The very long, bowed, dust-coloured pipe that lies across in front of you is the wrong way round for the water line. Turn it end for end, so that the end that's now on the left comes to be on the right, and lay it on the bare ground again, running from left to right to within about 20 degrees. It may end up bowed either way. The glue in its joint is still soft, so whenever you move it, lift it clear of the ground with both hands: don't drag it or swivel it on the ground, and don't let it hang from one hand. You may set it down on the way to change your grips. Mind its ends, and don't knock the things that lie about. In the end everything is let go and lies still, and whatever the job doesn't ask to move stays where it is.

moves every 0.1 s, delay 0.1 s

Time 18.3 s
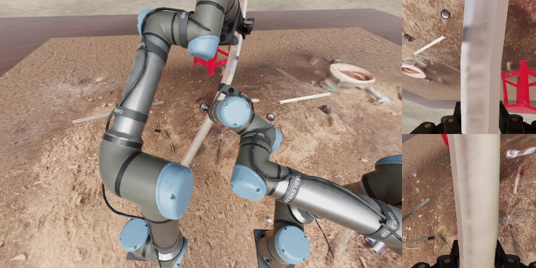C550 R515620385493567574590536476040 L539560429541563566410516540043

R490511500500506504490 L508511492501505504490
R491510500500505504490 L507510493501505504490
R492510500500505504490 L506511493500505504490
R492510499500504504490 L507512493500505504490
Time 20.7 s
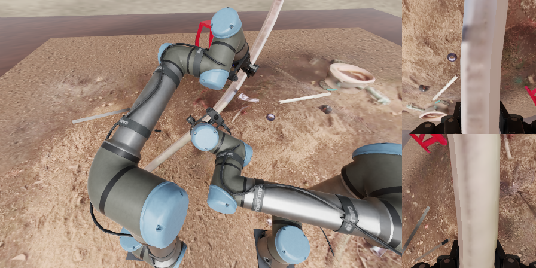C550 R500641382496567574569555453040 L550592417540575553423496563043

R495511498500503502490 L503513493500502503490
R495511498499502503490 L503514494500502503490
R495510498499502503490 L502512494500502503490
R495511498499502503490 L502512494500502502490
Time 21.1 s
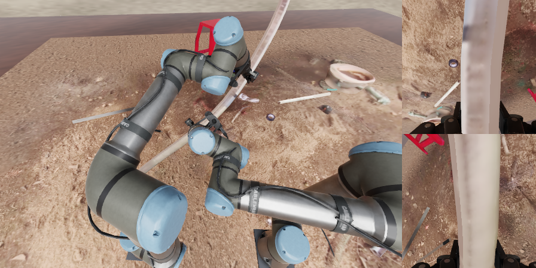C550 R498644381496567574566557451040 L551597415538577551425494565043

R495511498499503502490 L502512493500503502490
R496511498499502502490 L502512494500502502490
R496510498499502502490 L502512494500502503490
R496510498500502503490 L502513494501502503490
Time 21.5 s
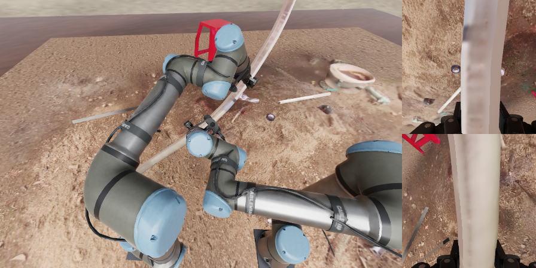C550 R496648380496568573562559448040 L552603412537578550427492568043

R496511498500502503490 L502513494500502502490
R496511498500502503490 L502513494500502502490
R496510498499502502490 L502512494500502502490
R495510498499502502490 L502513493500502503490
